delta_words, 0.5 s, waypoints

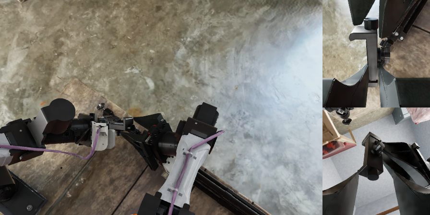R -72 978 260, -79 57 24, -50 -37 -78, 54. L -130 1007 275, 84 51 19, -1 37 -93, 13. Camera 1143, 0 95 31, 100 0 0

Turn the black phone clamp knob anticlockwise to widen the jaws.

R right 2 down 1 away 2 tipaway 0 close 54 L up 1 tipaway 0 close 13
